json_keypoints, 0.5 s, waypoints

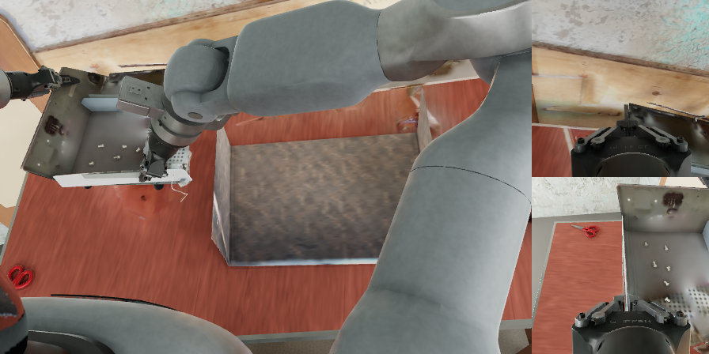R 381 180 217, -1 63 -78, 100 5 3, 7. L 598 375 244, 70 -19 -69, 7 -94 33, 2. Camera -5 -206 857, 50 21 -84, 11 -98 -18
{"right": {"points": [382.3, 104.9, 310.7, 367.8, 179.4, 216.8, 395.1, 180.9, 217.7]}, "left": {"points": [514.4, 397.5, 326.3, 599.3, 364.3, 247.4, 597.6, 385.3, 240.0]}}

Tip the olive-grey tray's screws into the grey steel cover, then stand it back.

{"right": {"points": [371.1, 1.7, 343.2, 364.1, 80.1, 252.1, 384.1, 80.3, 252.9]}, "left": {"points": [518.7, 286.5, 369.9, 601.4, 253.2, 288.9, 601.0, 272.3, 283.1]}}
